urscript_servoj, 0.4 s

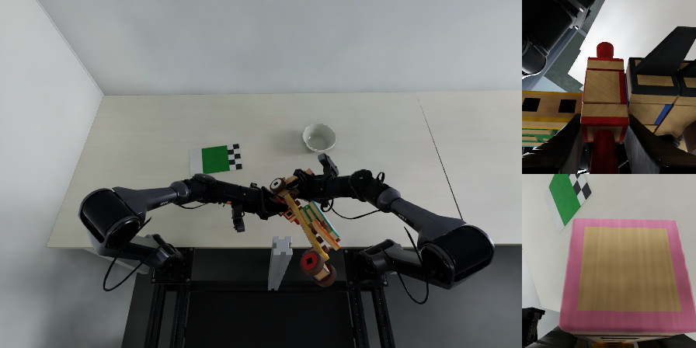R joints 27 71 -28 70 35 -6, 200 -76 160, 26 70 -67, -29 -60 -74, 31. L joints -42 82 -31 78 -46 96, 136 -32 196, -1 -92 -40, 80 23 -55, 30. Camera -170 16 934, 48 1 -88, 2 -100 0
servoj([0.4729, 1.2379, -0.4861, 1.2159, 0.6055, -0.1029]) # right
rq_move(175) # right
servoj([-0.7360, 1.4377, -0.5325, 1.3616, -0.8108, 1.6708]) # left
rq_move(177) # left

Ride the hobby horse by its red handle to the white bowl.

servoj([0.5095, 1.2669, -0.5724, 1.0270, 0.6944, 0.0834]) # right
rq_move(255) # right
servoj([-0.7067, 1.4532, -0.5289, 1.3497, -0.7314, 1.6600]) # left
rq_move(255) # left
